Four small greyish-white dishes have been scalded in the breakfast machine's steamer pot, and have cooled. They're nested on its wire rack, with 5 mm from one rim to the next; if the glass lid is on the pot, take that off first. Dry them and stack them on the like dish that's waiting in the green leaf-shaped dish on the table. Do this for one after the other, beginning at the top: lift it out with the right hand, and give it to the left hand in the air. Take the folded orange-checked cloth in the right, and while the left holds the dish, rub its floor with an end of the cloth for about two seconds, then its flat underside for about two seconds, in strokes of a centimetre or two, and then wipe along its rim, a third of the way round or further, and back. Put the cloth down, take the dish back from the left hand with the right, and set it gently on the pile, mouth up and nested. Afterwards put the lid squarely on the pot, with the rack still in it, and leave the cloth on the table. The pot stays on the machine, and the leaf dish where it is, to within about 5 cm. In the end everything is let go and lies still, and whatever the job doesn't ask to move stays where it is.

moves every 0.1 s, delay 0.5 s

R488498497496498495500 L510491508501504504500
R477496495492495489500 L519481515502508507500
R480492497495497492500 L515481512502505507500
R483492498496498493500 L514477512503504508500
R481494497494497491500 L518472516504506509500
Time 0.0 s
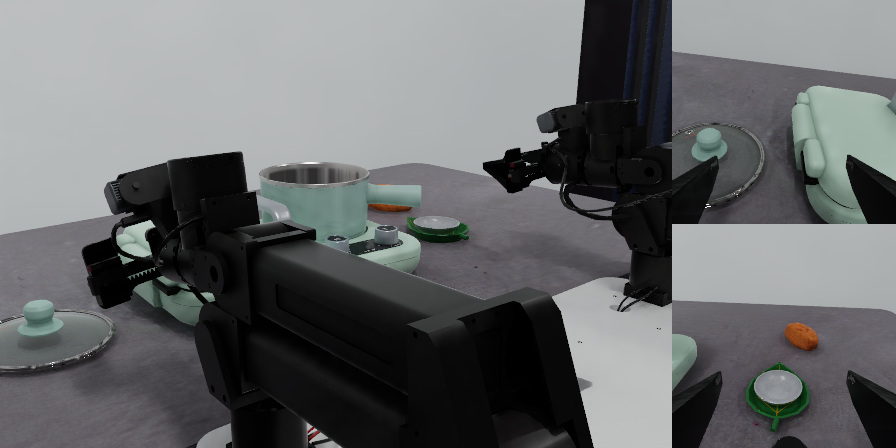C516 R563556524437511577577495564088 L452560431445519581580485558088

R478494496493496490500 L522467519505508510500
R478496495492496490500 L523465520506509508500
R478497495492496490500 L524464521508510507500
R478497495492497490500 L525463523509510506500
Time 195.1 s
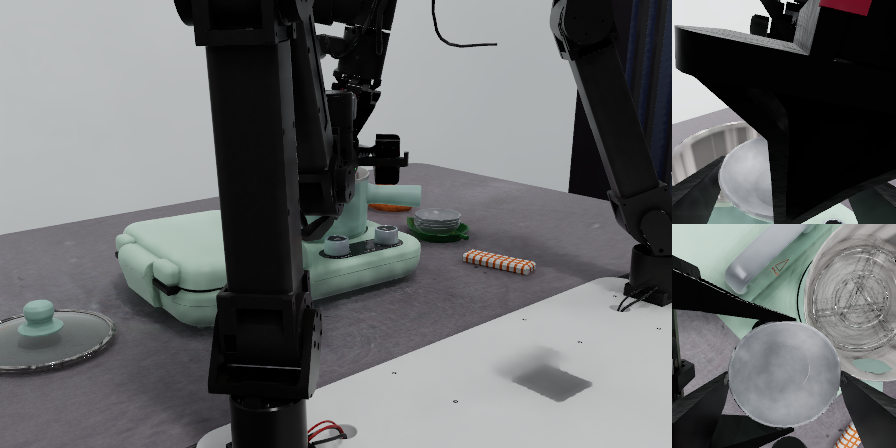C516 R503544485480598502510500600078 L503545487512503599599500488078

L500497500
L500497500
L500498500
L500498500
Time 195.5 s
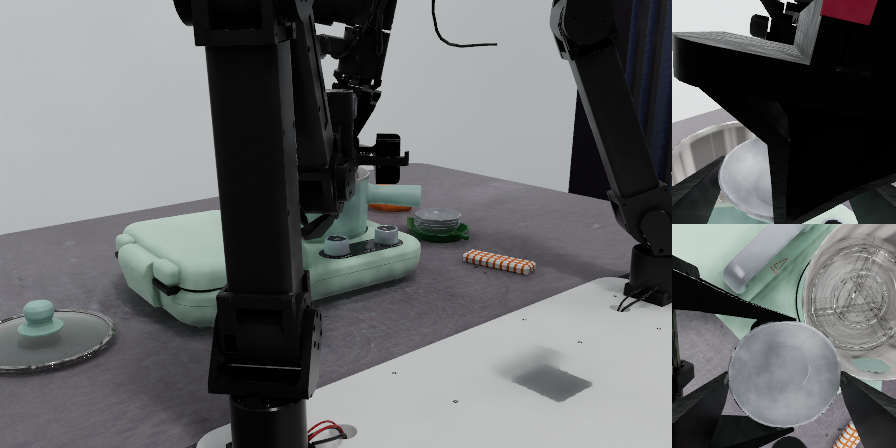C516 R504544485481598502510500599078 L503545487512504599599500488078

L500498500
L500498500
L500498500
L500498500
R500500500500500500514 L500498500
R500500500500500500511 L500498500
R500500500500500500508
L500508500497500502490
L500510500497500502490
L500508499
R508488503500501501492 L500505499
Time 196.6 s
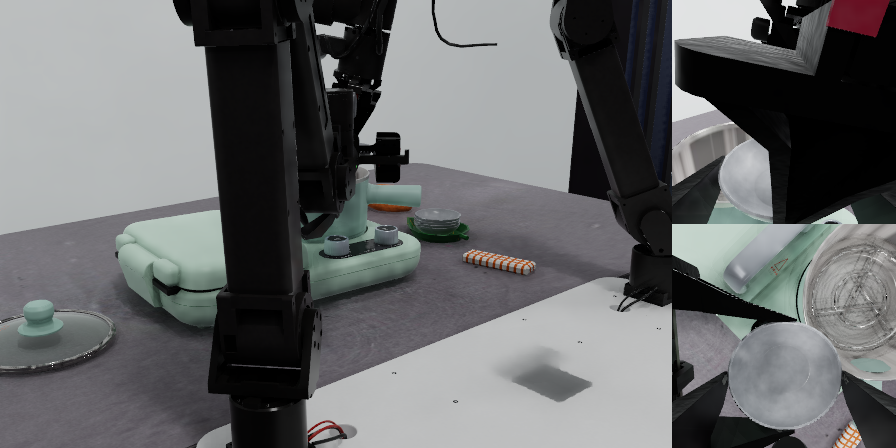C516 R503544485480598502510500600083 L503544487512502599599499488078

R515476504500502502492 L500504499
R526483507501504506495 L500503499
R533497509502505510500 L499503499
R532505512502506512500 L499502500
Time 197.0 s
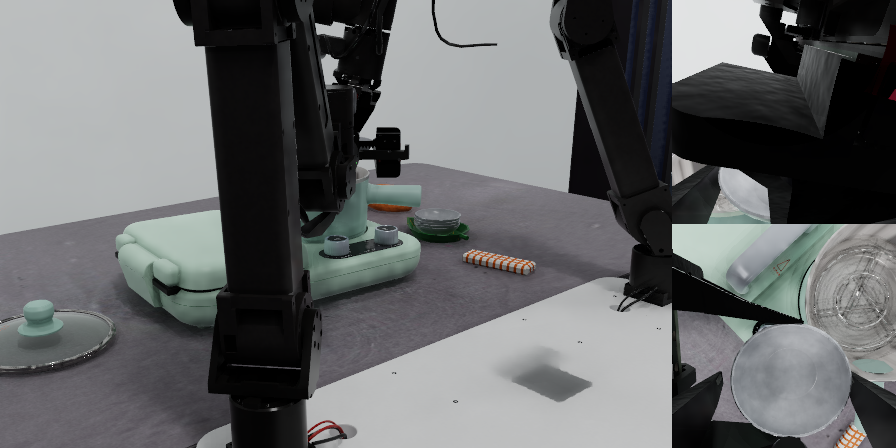C516 R503544484480598502510500600087 L503543487512501599599499488078

R528507514503507512500
R535511516504507509500 L496498501
R533511514504507510500 L498496500
R517503510503505509500 L501498500
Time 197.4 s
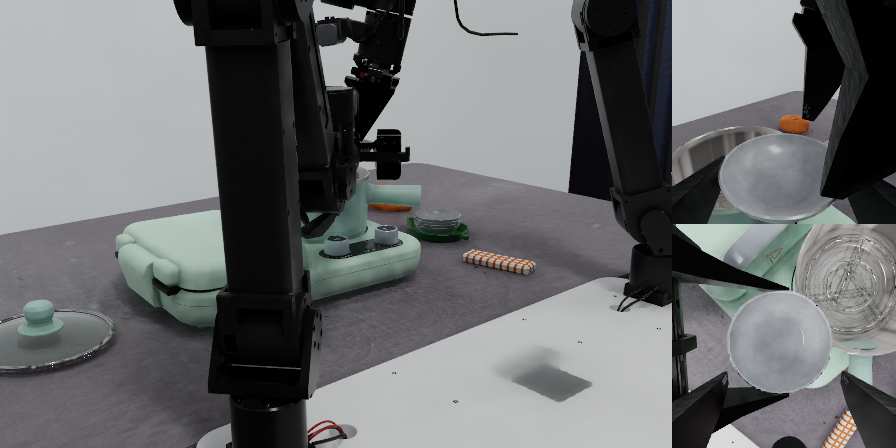C516 R511540486476597503512500599079 L504544487512502599599499488078

R516505510503506508479
R523513511503507508479
R529514512503509508489
R517507509502506507500
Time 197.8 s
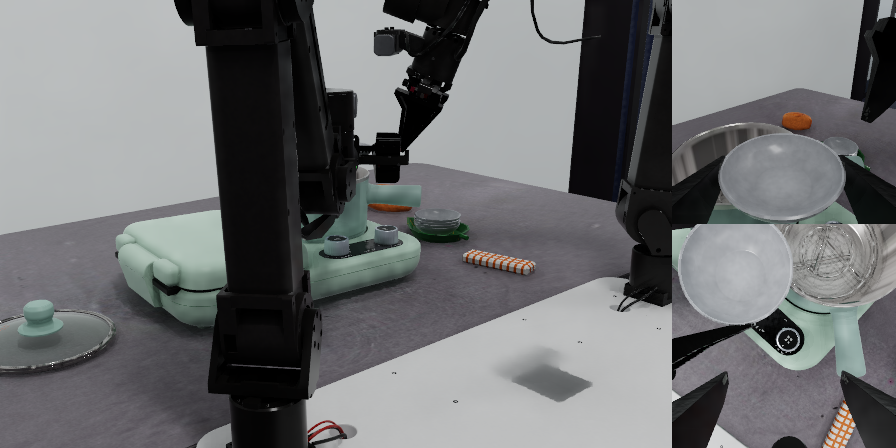C516 R525544490464593507520500598079 L503545487511503599599500489078

R516509509502507506500
R521514510503508506500
R528518511503510506500
R517510509503507505500
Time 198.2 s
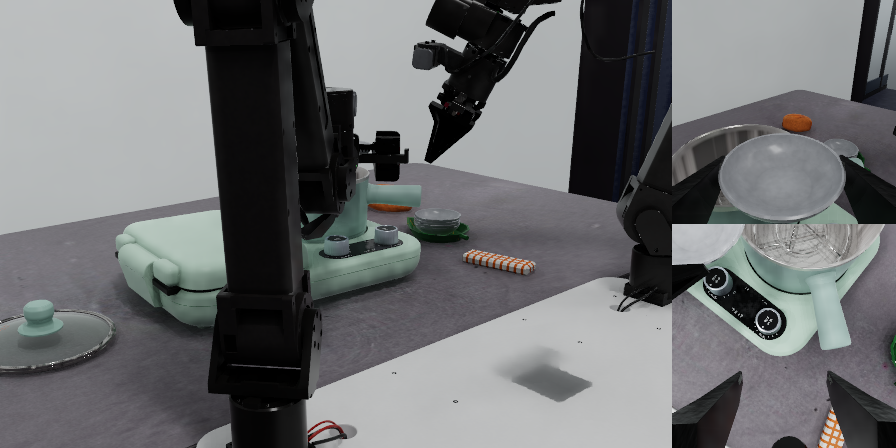C516 R535549493457589513527499596059 L503544487511502599599500489078

R517510508503507505500
R522514510503509506500
R528518511503510506500
R517511508503507505500
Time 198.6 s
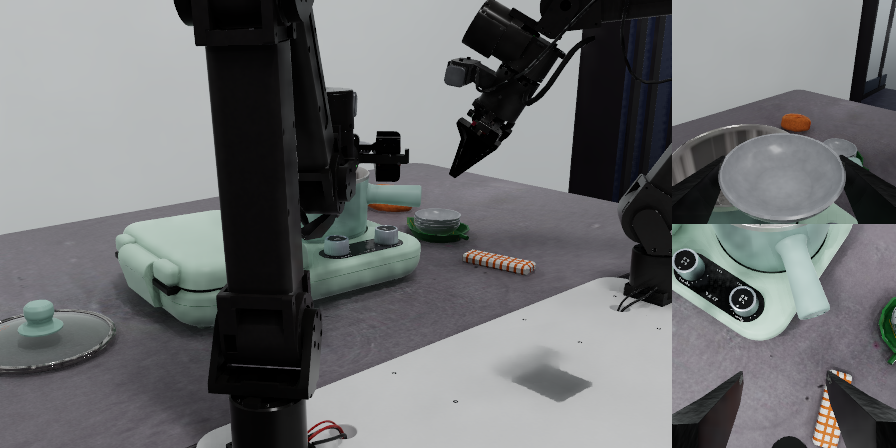C516 R544555496452586519536499593058 L503544487511502599599500489078

R515512508503506505500
R519517510503508505500
R523520510503508505500
R515521509502505505500
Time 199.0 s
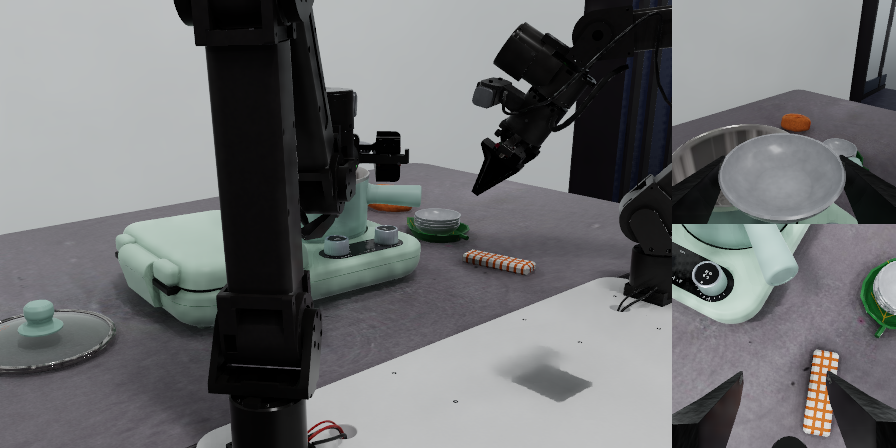C516 R553562499450583526545499589058 L503544487511502599599500489078

R507521507502503504500
R502518506502501504500
R499508505503501503500
R497506504502500503500
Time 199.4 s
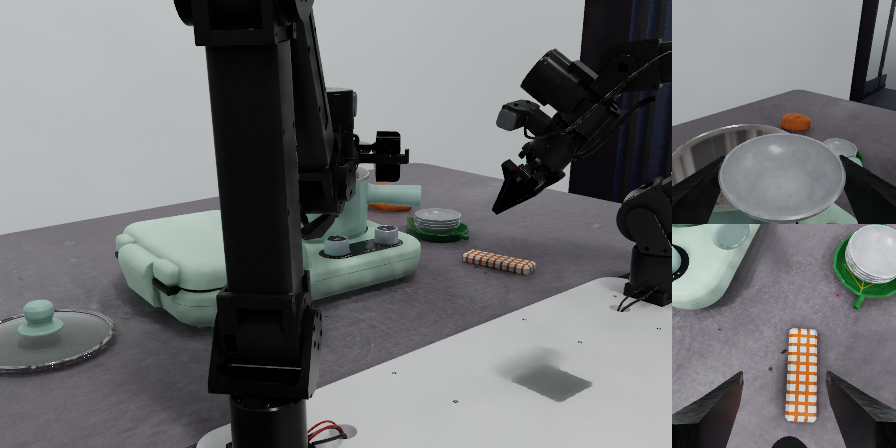C516 R561570502450580534555499584058 L503544487511502599599500489078

R496506504502500503500
R496507504
R495505504
R496504503
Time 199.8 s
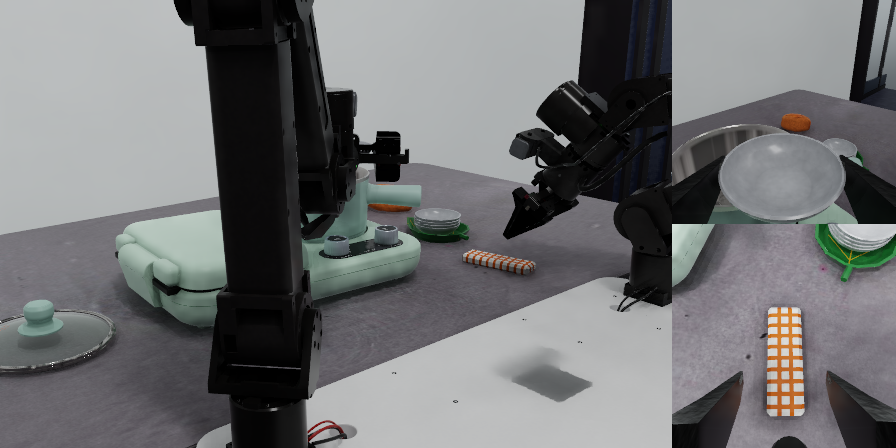C516 R565579504450579536559500581058 L503544487511502599599500489078

R497500502
R497501502
R496503503
R496504503
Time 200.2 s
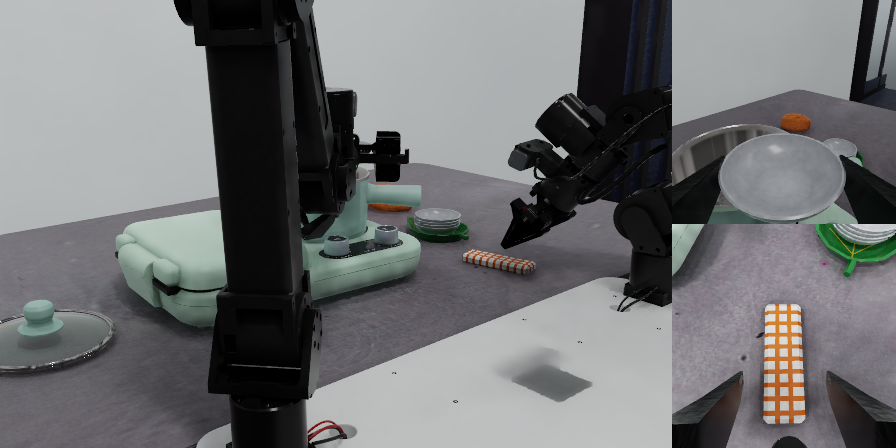C516 R565583505450578537559500581058 L503544487511502599599500489078

R497500503
R497497502
R498497501
R498497501
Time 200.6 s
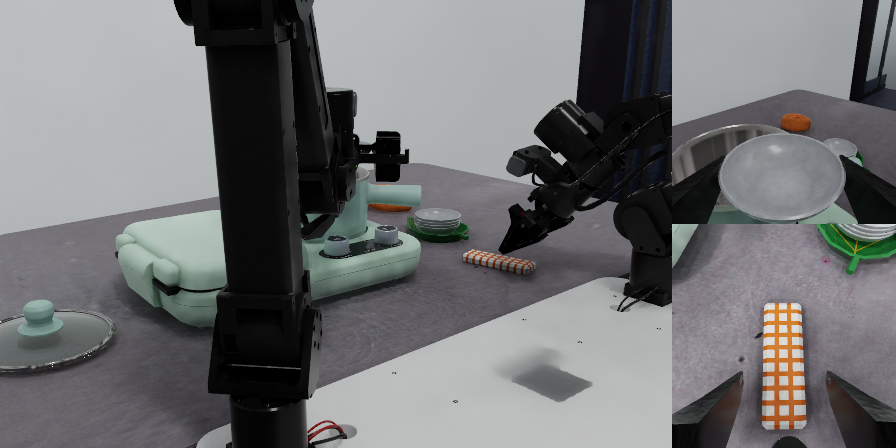C516 R564585505449578537559500581058 L503544487511502599599500489078

R498497502
R498497502
R498497501
R499498500
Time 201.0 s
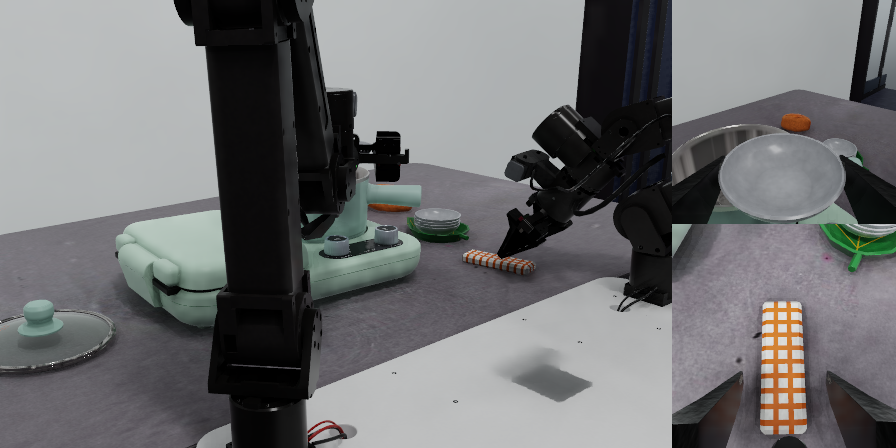C516 R564586506449578537559500580058 L503544487511502599599500489078

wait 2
R498505502
R496509502
R495510502
R497506502
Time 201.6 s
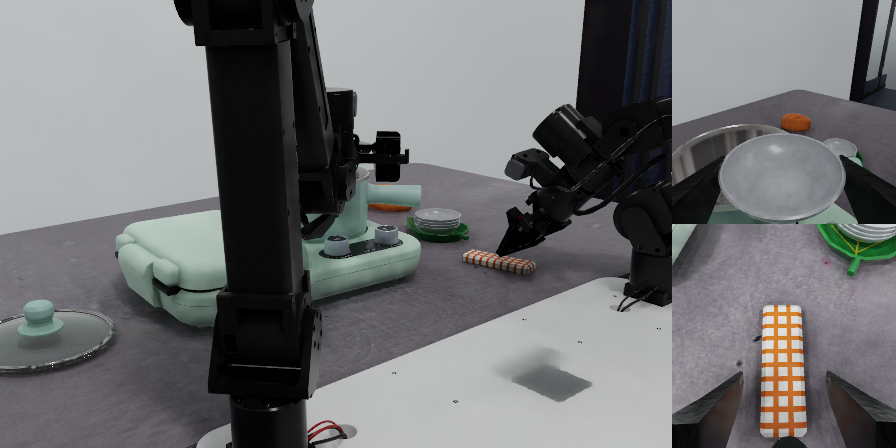C516 R564586506448577538559500581058 L503544487511502599599500489078

R497505502
R497506502
R497507502
R498505502
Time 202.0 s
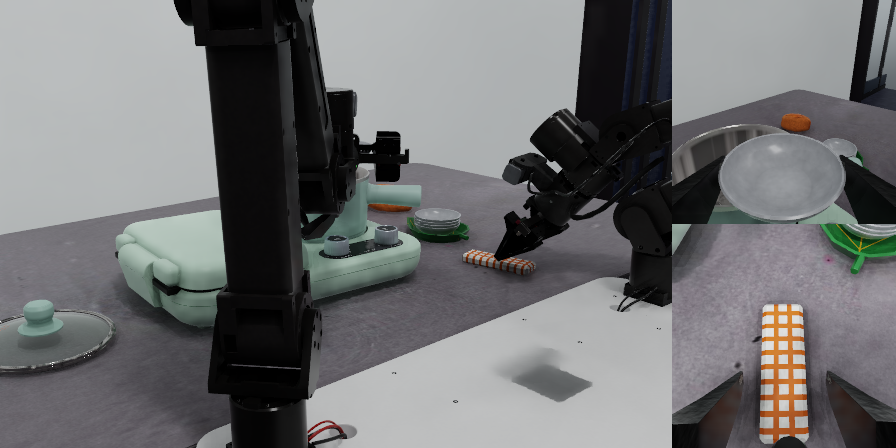C516 R563588506448577538559500581058 L503544487511502599599500489078

R498504502
R498505501
R499504501500500500462
R500501501500500500462
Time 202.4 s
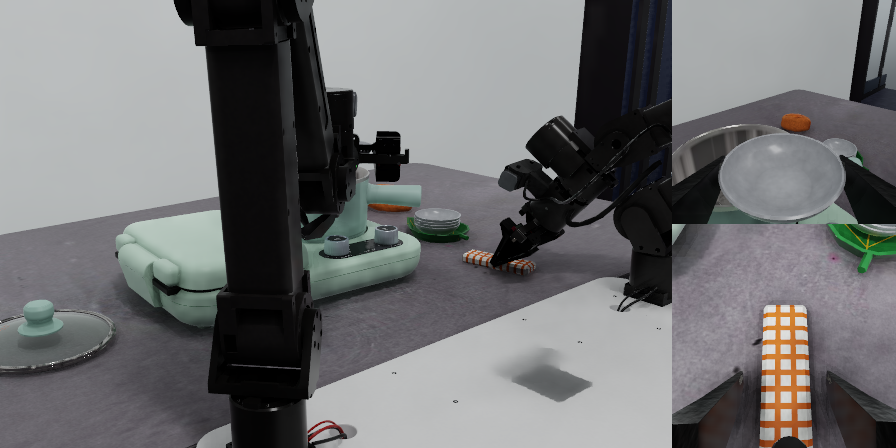C516 R561590507448577538559500581058 L503544487511502599599500489078

R500501500500500500477
R501501500500500499489
R501501500500500499489
R501501500500500499489
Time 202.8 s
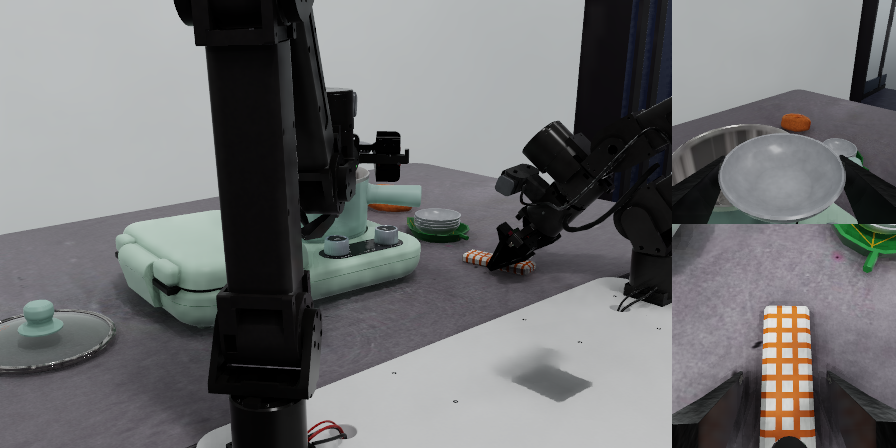C516 R561592507448577537558500581051 L503544487511503599599500489078

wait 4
R500486499
R499471498
R498470499500499500490
R496473494499497499490 L500500500501501513490
R492471489498494498490 L500500500503501526490
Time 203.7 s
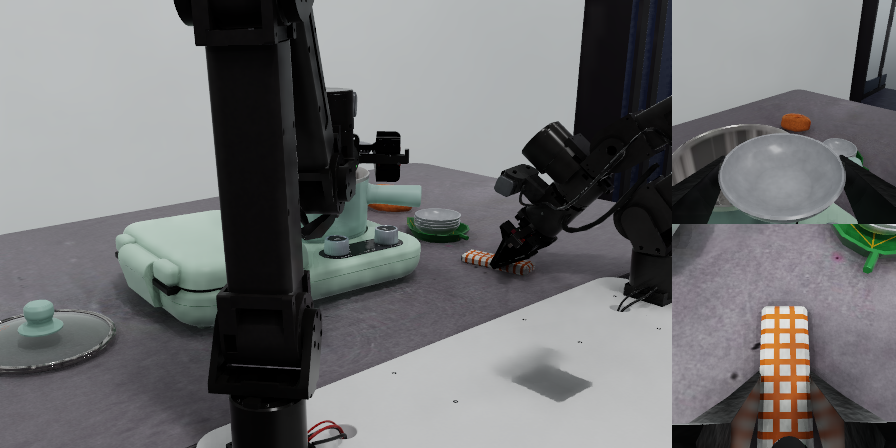C516 R560592508448577538558500581033 L503544487511503599599500489078

R488465488499493498490 L500499500504501533490
R493478493499497498490 L500499500503500524490
R490482490499495497490 L500499500503500525490
R485479485498492496490 L500499500504500529490
